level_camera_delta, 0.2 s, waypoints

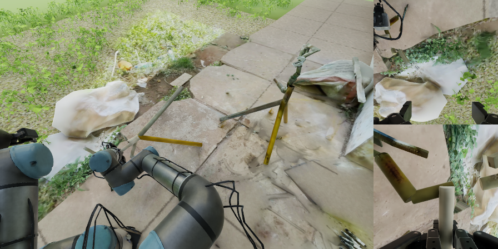R -366 818 492, -14 78 61, -60 -56 58, 19. L -575 500 326, -29 85 44, -82 1 -57, 88. Camera 945, 0 76 65, 100 0 0

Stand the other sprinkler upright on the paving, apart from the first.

R506483504497500504482 L500500500500500500500
